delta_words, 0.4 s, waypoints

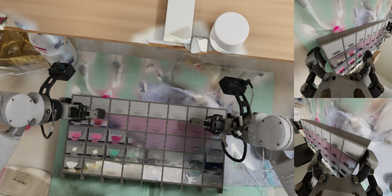R 163 1109 189, -59 77 25, 80 59 7, 118. L -161 1110 219, 63 77 13, 77 -59 -23, 119. Camera 1178, 0 97 22, 100 0 0

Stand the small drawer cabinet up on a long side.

R left 12 down 2 near 3 tipaway 0 open 1 L right 12 near 4 tipaway 0 open 1
